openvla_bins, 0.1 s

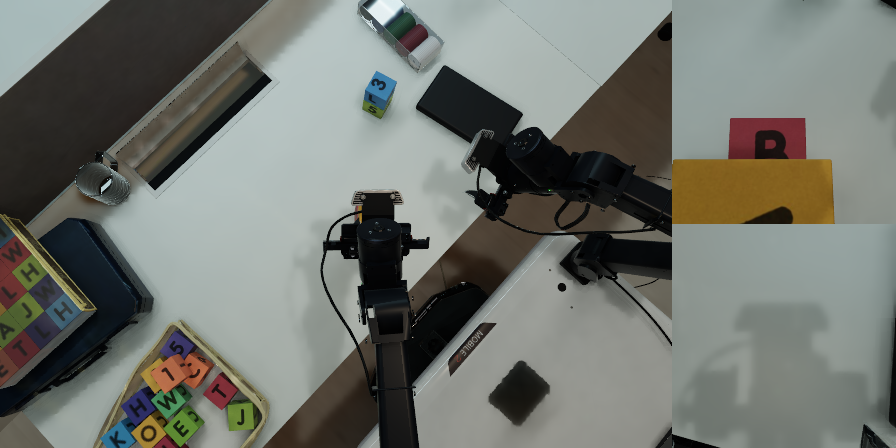R 278 -92 938, -43 -9 90, 48 -87 14, 75. L 64 -3 858, -1 -50 86, 100 -2 0, 43. Camera 1059, 0 -16 -99

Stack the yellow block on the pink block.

128 128 128 128 128 128 221 128 122 133 127 128 128 0
